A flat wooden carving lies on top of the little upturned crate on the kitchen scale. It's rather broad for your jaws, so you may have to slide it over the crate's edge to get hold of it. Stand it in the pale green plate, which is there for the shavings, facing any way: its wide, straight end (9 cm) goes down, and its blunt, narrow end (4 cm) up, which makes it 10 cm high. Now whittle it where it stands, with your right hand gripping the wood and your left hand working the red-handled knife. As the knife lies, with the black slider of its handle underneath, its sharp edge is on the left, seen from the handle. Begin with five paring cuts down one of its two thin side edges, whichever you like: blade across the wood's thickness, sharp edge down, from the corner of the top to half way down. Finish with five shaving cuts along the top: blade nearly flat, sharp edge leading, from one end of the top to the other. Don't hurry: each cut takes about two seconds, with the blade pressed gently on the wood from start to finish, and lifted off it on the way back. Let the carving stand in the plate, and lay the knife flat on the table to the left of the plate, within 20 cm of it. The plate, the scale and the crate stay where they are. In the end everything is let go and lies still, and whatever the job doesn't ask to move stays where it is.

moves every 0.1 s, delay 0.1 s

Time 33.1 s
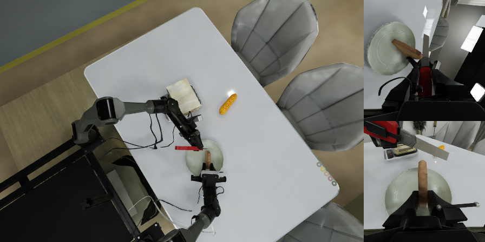C577 R530782264502553585600500497016 L518756280556536426538409484027

L497505493501504494490
L498504494500503497490
L499503495
L499503495
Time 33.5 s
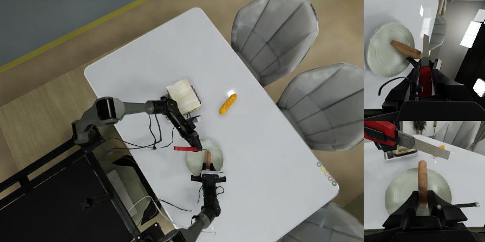C577 R530782264502553585600500497016 L518756279557534425532407481027

L498504495
L499504495
L499503497
L499503498
hold
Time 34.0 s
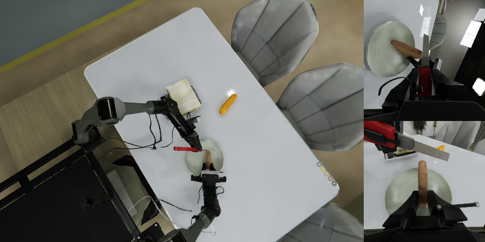C577 R530782264502553585600500497016 L518757279556534424532407482027

hold
hold
L500505500
L500509501
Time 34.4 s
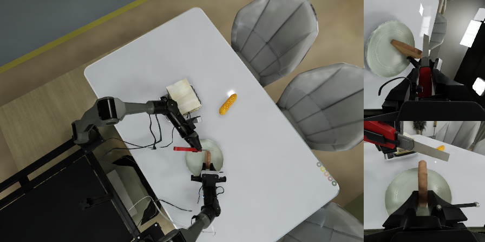C577 R530782264502553585600500497016 L518757279556534424532407482027

L500508496
L499506491
L500504488
L501504487
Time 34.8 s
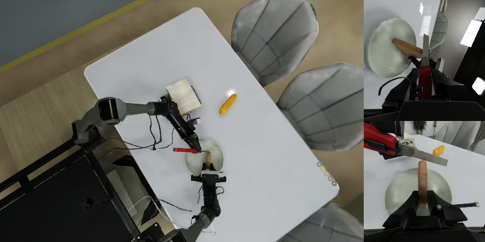C577 R530782264502553585600501497016 L517760277555533424532407483027

L501505492
L499507495
L498508497
L498510498
